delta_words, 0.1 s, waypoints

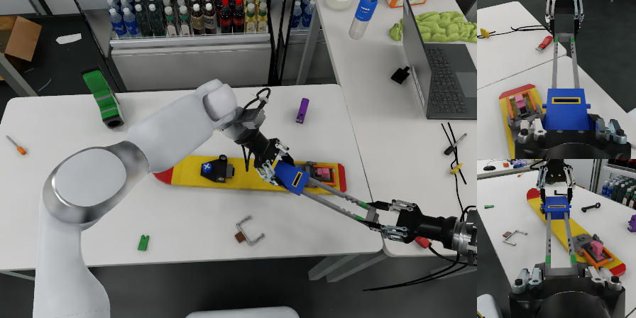R 314 764 252, -75 52 41, 48 0 88, 48. L 134 767 349, 63 70 -33, -47 0 -88, 60. Camera 896, 0 88 47, 100 0 0

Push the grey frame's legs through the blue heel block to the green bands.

R left 21 up 2 away 10 tipaway 1 tipleft 1 close 14 L right 1 up 1 tipaway 0 close 14
